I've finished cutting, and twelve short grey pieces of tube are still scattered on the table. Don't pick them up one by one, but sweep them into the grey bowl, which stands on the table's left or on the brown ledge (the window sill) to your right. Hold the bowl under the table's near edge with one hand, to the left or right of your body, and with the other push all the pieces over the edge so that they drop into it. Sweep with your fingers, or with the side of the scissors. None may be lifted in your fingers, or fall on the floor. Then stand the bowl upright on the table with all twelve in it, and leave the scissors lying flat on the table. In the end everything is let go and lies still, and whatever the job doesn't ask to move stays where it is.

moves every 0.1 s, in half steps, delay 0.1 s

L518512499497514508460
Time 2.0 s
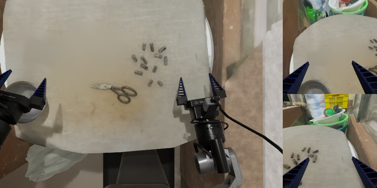C592 R554683267484523596599504515104e574638137 L421656264520556580597498477104e405630147

L535524496493528515460
L556538495489542520460
L568548493486550526473
L574552492485554528485
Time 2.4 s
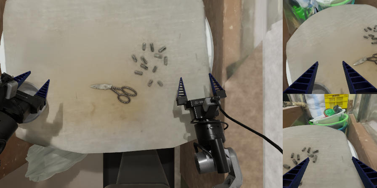C592 R554683267484523596599504515104e574638137 L430661263530564571589508455054e399628152

L574552492485556528495
L574550494485556528500
L574550494485556528500
L574550494487556528500
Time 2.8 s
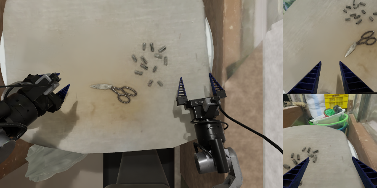C592 R554683267484523596599504515104e574638137 L445672261540578549561517423045e392625170

L572550493487556528500
L570554493485556530500
L568556493487554530500
L568562491487556528500
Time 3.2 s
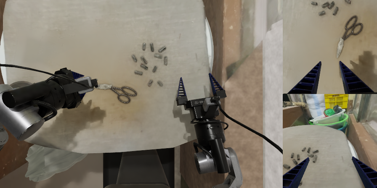C592 R554683267484523596599504515104e574638137 L459683259537590524521517404045e395626192

L567566487485556528500
L561572488485554528500
L559574485487552528500
L543562487490540525500
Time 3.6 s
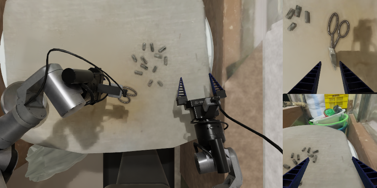C592 R554683267484523596599504515104e574638137 L472697256523597503479508403045e409630211

L532548489491532519500e554490553
L513526496496516510500e523484532
L504508501
hold
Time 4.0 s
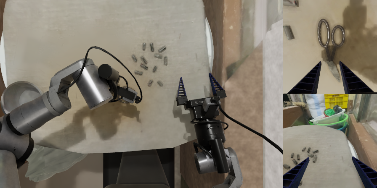C592 R554683267484523596599504515104e574638137 L478705254513599495461500408045e419629220

hold
hold
L498504500500500500488
L500508498500500500488
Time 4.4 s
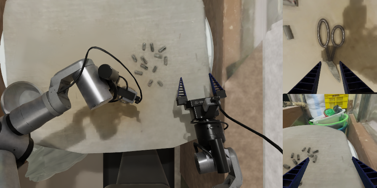C592 R554683267484523596599504515104e574638137 L478705254513599495461500408042e419629220

L500512498500498500493
L501512496e496488510
L501510496e496484513
L496508499
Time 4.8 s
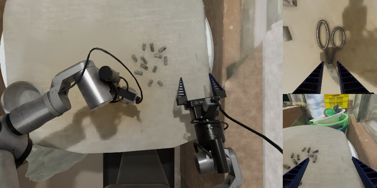C592 R554683267484523596599504515104e574638137 L479707254513599495462501408033e418629220

L500510498
L500510498
L502510498e500490510
L503512496e500488512
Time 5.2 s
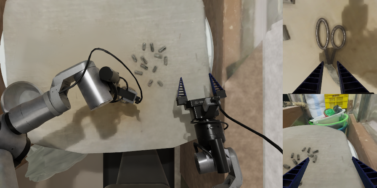C592 R554683267484523596599504515104e574638137 L478709254513599495462501408033e418628221

L498508502
L498508500
L498508500
L500508500
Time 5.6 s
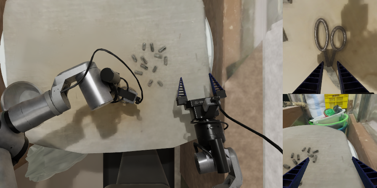C592 R554683267484523596599504515104e574638137 L478710254513599495462501408033e418626222

L500510500e502490511
L500510498e502488511
L500500500
L500500500
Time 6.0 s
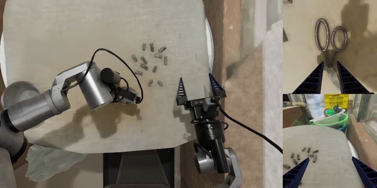C592 R554683267484523596599504515104e574638137 L479711254513599495462501408033e418625223

hold
hold
hold
L502500500500500498467
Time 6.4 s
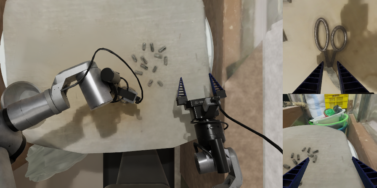C592 R554683267484523596599504515104e574638137 L478711254513599495462500408033e418625224

L502500500500500498467
L498500498500500500480
L498500498500500500482
L487478506500494500482
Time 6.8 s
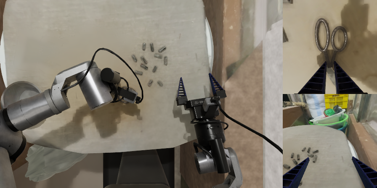C592 R554683267484523596599504515104e574638137 L479711254514599495462501408019e417624224

L476456512500488500482
L448466532502464500490
L426486547502444498490
L407500550500436500490
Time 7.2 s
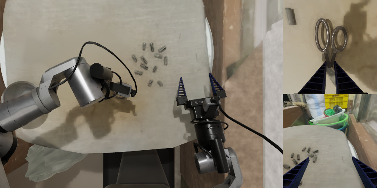C592 R554683267484523596599504515104e574638137 L471705258514599498480501402019e412621222

L409500550500436500490
L411500550500436500490
L409502550500434500490
L422508542500446500490
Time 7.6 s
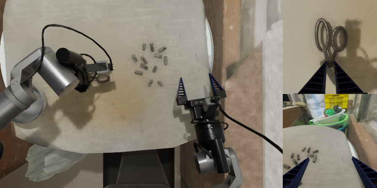C592 R554683267484523596599504515104e574638137 L452706268513599504526501403019e405619218

L436516534500456498490
L465524519500476498490
L483528507500492500490
L500516502
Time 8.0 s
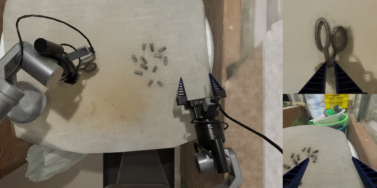C592 R554683267484523596599504515104e574638137 L442709274512599508549501413019e403620216

L502506500
hold
hold
R499476508492502515500 L502500502500500500526
R500454514485504528500 L502500502500500500526
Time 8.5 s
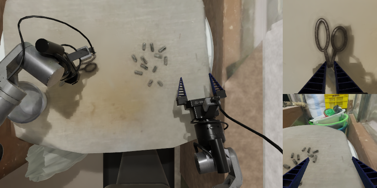C592 R554683266484525596599507514104e574638138 L441711274512599507550501413021e404620216

R488436524481504542500 L500474498502500500521
R477444527474506550500 L497448495
R461468526473506552500 L483424477513490496500
R449496524475508553500 L473416457521482493500
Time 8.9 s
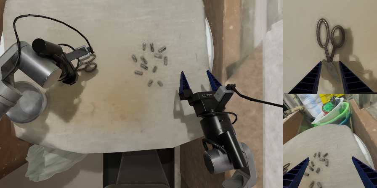C592 R551674270479536591592540506104e579639142 L441704273512599510551502414043e400617213

R440518521471508556500 L457422428530476493500
R438522520471508556500e496526552 L457428418536470490500
R440522523471508554500e502522553 L448452398536470488500
R436524520471506554500 L447470392536472488500e456398349
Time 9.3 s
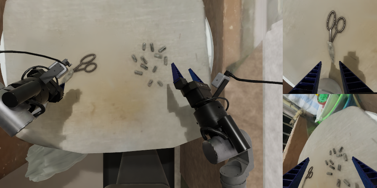C592 R538677274468543584568573489104e577644152 L431688261513592537569518430043e383603191

R438524520471506554500 L446494384530474491500e484426351
R440526519471506554500 L443502387530472491500e509460331
R453522517477506545500e510508540 L448506398524476492500e527482336
R465518515482504534500e517502533 L454506411517478493500e541496345
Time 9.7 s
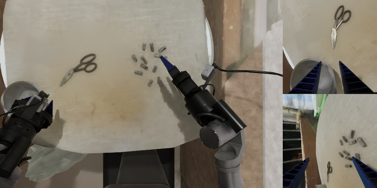C592 R525681277454544577534589469104e575648161 L421686244511580559581527448043e379591165

R481510505492500515500 L472506449507488497500
R494504501 L492502489
hold
hold
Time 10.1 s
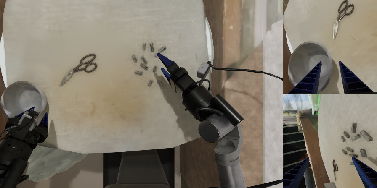C592 R522683279450544575525590464104e577648164 L416687235508577564585528456043e384590148

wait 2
R494494501e500500502
R477482502503494505500e505500507
R455466503511488510500e514498516
R441454501516484513500e523496522
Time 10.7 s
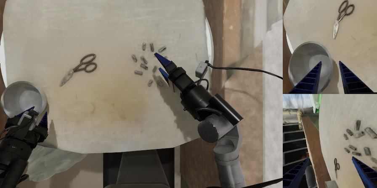C592 R519680279447541574523591466104e578648165 L416687236508576564585528456043e384591148

R428446494516482515500e528494529
R424442492517480517500e533492536
R423440486517478517500e538488541
R432448481513482518500e541484545
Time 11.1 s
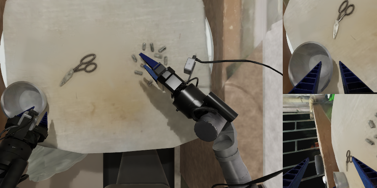C592 R504669278433525570516597481104e584646171 L416687236508576564585528456043e384591148

R442458481509486518500e543480546
R458476481504490513500e545476548
R476494486501494508500e545472550
R493512493495498503500e543468548
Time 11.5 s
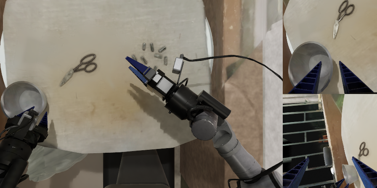C592 R494661274425512565505599487104e593642180 L416687236508576564585528456043e384591148

R512534502490504498500e543464548
R529550509489510492500e539462545
R547568512486514486500e538458541
R561574514485516481500e535458536
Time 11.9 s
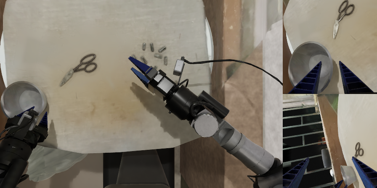C592 R498668275429518568506598480104e601635189 L416687236508576564585528456043e384591148

R571576514485516477500e531460531
R577574513488516476500e526464527
R577568511489516478500e521468520
R569556509491514480500e518474515
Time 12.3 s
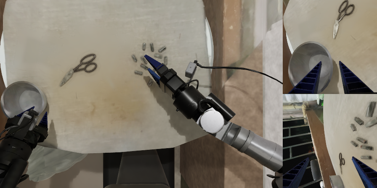C592 R512683278442535573517593469104e607627195 L416687236508577564585528456043e384591148

R556542507493510483500e512480512
R534524503496506489500e507486507
R514508502e504494503
R504502501
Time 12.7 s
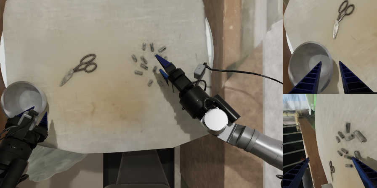C592 R521690278450544575524590463104e609624197 L416687236508577564585528456043e384591148

hold
hold
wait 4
R501508496 L495516505
R501518494 L488534510
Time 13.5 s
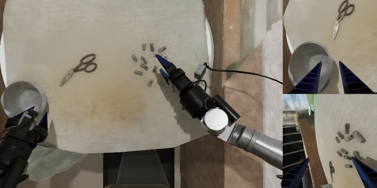C592 R522691279450544575525590463104e609624197 L416687236508577564585528456043e384591148

R501526494 L490544509
R503526496 L495546505
R502522498 L500544502
R500520498 L500542500
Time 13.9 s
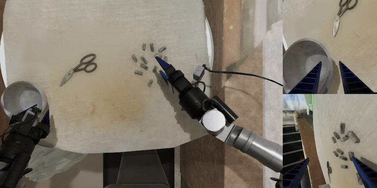C592 R522695278450544575525590464104e607627195 L415696237508577564585528456043e385598149

R500510500 L500524500
L500508500
hold
hold
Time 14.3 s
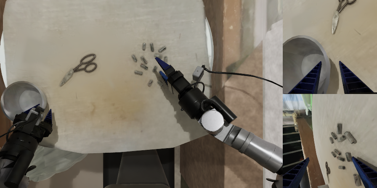C592 R522697277450544575525590463104e606629193 L415700237508577564585528456043e386602149

hold
R500504500 L500498500500500500474
R500506500 L500500500500500500474
R498508500 L500500500500500500485
R498508500
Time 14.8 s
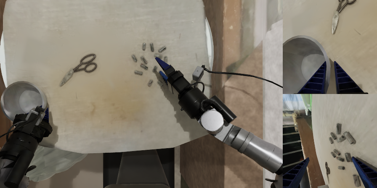C592 R522698278450544575524590463104e606629193 L415700237508577564585528456019e386602149

R500508500
R500508500
R500500500
R500500500
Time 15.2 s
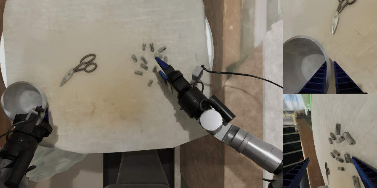C592 R522698278450544575524590463104e605630193 L415700237508577564585528456019e386602149

hold
hold
hold
L500500500500500500481
